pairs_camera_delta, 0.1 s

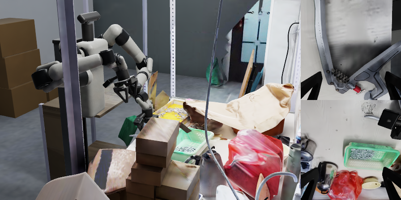R -95 -13 1614, 29 93 22, 35 -31 88, 90. L -10 169 1858, 6 95 32, -86 -11 50, 89. Camera 828, 0 -94 -34

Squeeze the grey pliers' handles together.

R: grip=-1 | L: position x=-1 y=+8 z=+1 rotation rx=-0.1 ry=+0.3 rz=+0.2 grip=+1
